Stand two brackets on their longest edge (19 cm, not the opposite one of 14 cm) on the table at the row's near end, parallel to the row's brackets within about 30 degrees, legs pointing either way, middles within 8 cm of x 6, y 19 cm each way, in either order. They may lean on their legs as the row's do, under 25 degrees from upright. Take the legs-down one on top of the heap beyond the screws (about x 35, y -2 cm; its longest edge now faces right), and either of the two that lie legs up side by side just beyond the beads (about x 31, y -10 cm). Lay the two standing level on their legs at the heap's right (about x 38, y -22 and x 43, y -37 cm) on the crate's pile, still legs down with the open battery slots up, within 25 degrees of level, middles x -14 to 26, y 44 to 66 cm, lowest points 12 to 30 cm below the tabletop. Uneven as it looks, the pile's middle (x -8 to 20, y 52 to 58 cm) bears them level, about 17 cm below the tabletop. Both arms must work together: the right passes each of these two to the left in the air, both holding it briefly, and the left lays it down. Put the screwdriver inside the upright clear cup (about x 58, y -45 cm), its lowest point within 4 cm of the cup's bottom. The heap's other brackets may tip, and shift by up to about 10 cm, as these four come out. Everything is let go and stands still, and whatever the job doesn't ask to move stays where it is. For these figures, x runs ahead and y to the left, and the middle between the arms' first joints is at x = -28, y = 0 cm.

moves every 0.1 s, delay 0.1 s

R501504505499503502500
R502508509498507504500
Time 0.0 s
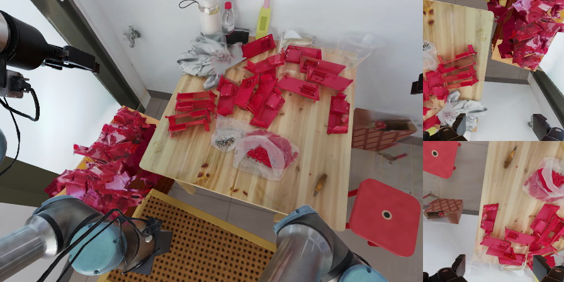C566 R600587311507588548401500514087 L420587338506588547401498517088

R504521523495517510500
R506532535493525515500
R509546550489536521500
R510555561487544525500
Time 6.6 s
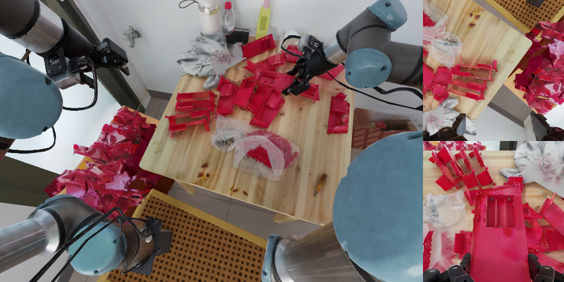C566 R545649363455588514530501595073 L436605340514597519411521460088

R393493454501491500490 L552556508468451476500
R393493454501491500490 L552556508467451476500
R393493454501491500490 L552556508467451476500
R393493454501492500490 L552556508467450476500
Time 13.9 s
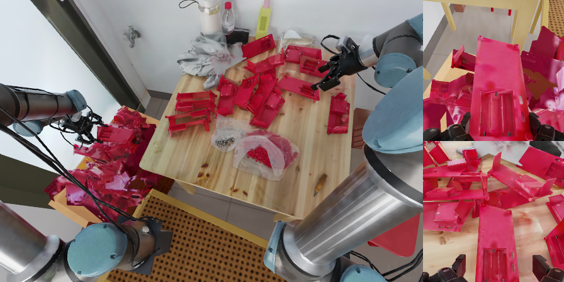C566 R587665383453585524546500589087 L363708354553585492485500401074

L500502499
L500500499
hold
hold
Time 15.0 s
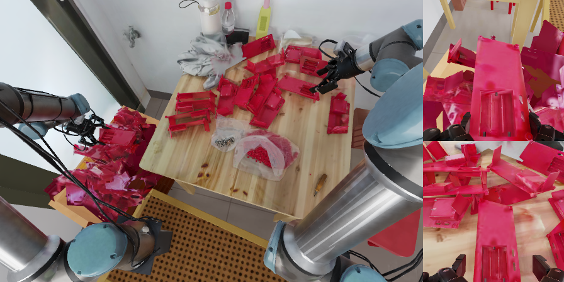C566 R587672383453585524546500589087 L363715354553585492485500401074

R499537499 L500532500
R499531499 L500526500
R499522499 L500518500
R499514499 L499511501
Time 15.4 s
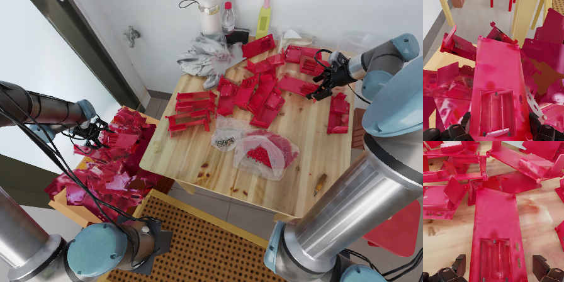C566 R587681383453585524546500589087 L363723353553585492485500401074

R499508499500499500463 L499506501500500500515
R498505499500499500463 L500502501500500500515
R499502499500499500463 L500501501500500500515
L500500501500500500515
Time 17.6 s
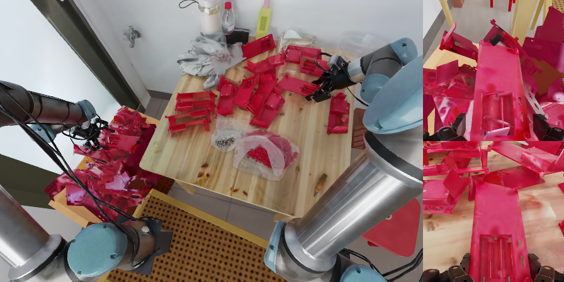C566 R589680382453585524546500589073 L362720354553584491485499401088

R512423495 L487419502
R500418494 L495406501
R490417493500499500490 L502397500
R468431485500497500490 L508391498
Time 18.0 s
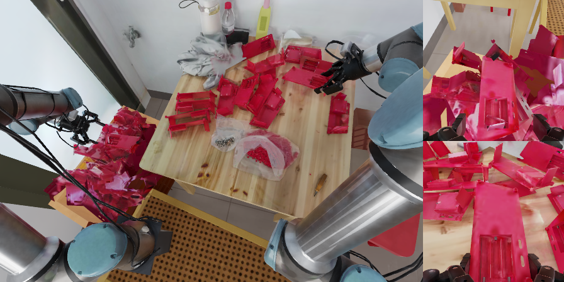C566 R591663380453585524546500589073 L360701354553584491485499401088

R449445478500495500490 L512388498
R428462470500493500490 L519391497
R414475464500492500490 L525395497
R405484459500491500490 L535404496
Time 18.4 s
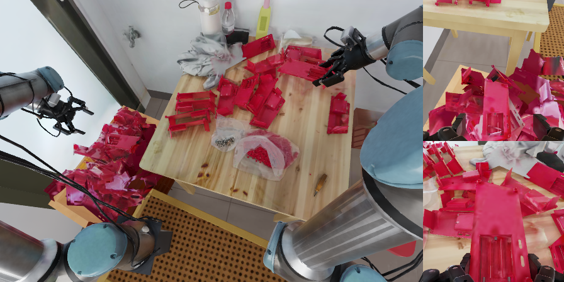C566 R578651375452585522542500591073 L363675354553584491485499401088

R400489457500491500490 L543412495
R398491456500490500490 L555424494
R396492456500490500490 L565433493
R396493456500490500490 L577446491
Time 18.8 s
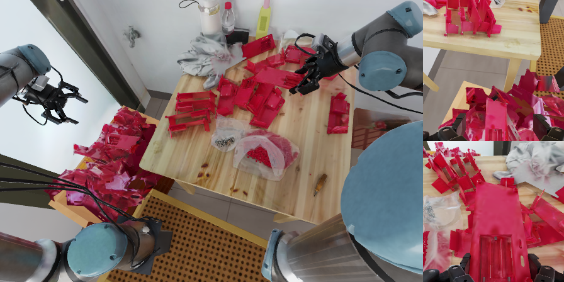C566 R555649366450585518535501594073 L374654353553585492485500401088

R396493455501490500490 L587456490
R396493455501490500490 L597466489
R396493455501490500490 L604473489
R396493455500491500490 L608478489
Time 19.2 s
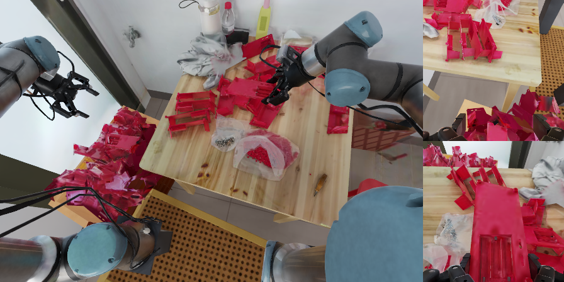C566 R530648356449585514527500596073 L395644351553585492485500401088

R396493455500491500490 L611481489
R403494458500491500490 L612482488
R410494460500492500490 L613483488
R429495468500493500490 L613483488
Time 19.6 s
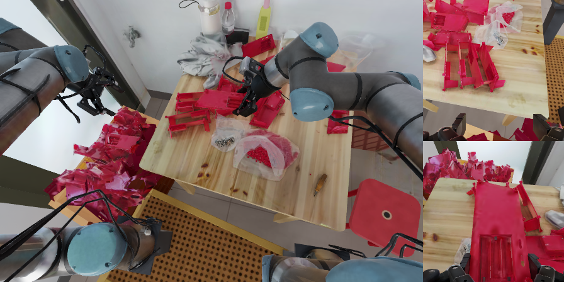C566 R505647346448585510519500598073 L422640348552585492485500401088

R445495475500495500490 L613483488
R464496483500497500490 L606484488
R479497490 L599485489
R489498494 L579487490
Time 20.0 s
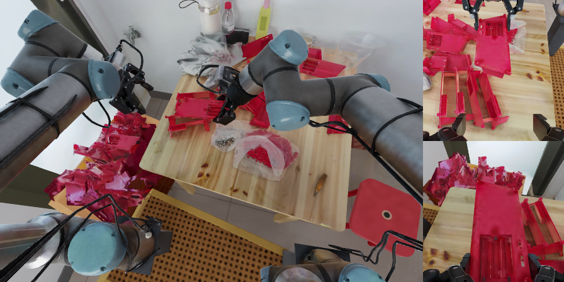C566 R493646340448585508515500599073 L448636346553585492485500401088

R494498497 L561490492
R497499498 L539493495
R498499499 L523496497
L512498498
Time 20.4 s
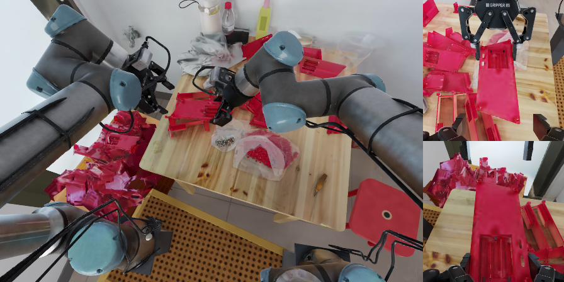C566 R492646340448585508515500599073 L462634344553585492485500401088

L506499499
L502499499
hold
hold
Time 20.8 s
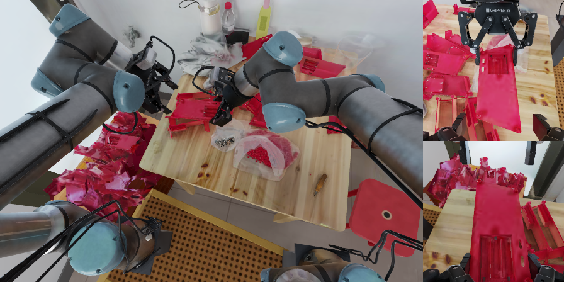C566 R492646340448585508515500599073 L464634344553585492485500401088

hold
L503505499
L506511499
L513521498
L519531498
L520533498
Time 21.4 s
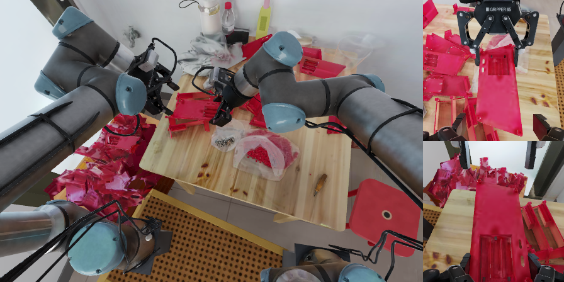C566 R491646340448585508515500599073 L465636344553585492485500401088

L519532498
L517528498
L514524498
L510517498
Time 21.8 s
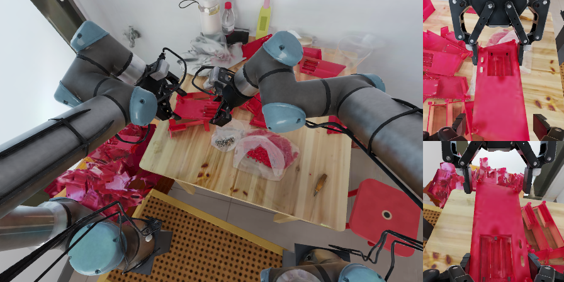C566 R491645340448585508515500599073 L470644343553585492485500401088

L506512499
L504507499500500500463
L502504500500500500463
L501502500500500500463
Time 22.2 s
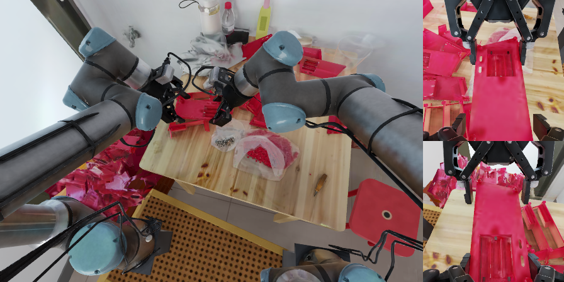C566 R491645340448585508515500599073 L471646343553585492485500401081

hold
L500501500500500500477
L500501500500500500477
L500501500500500500477
hold
R500500500500500500514
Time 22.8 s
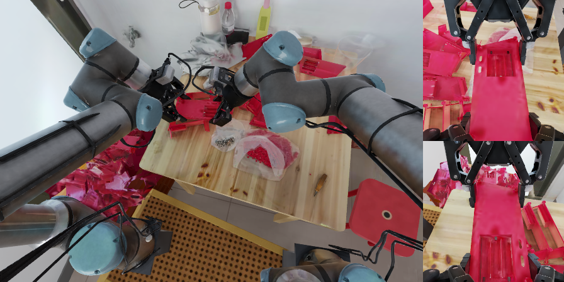C566 R492645340448585508515500599073 L471646343553585492485500401074

R500500500500500500514
R500500500500500500514
R500500500500500500514
R504494499500500500512
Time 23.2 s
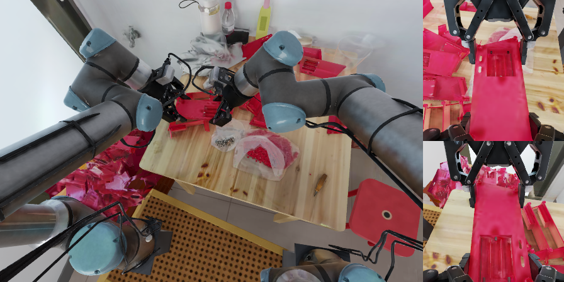C566 R491645340448585508515500599087 L471647343553585492485500401074

R507489499
R518474498501499500500 L494500499
R527461497502498499500 L488500498
R538462501509490494460 L470502494
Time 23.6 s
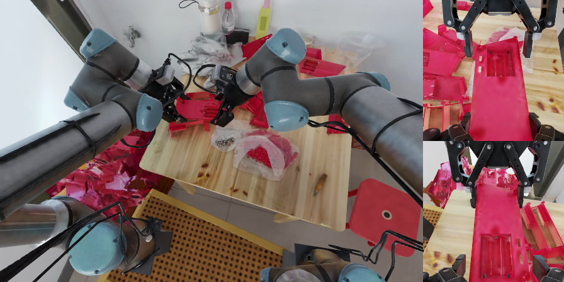C566 R495640339448585508514499599087 L470647343553585492485500401074

R546468505516482488460 L453502491
R552481511525473482460 L432503486
R555493515531466477490 L416503483
R557500518535461474465 L405504481
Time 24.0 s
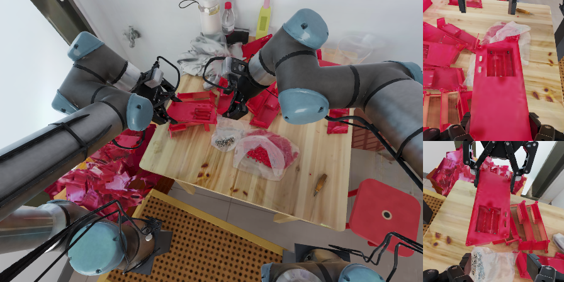C566 R505635341455588513498484599060 L459648341552585492485500401074

R558506519537459472480 L398504479
R558508520538457472493 L395505478
R558509521539457471493 L394505477
R558509521539457471500 L393504477
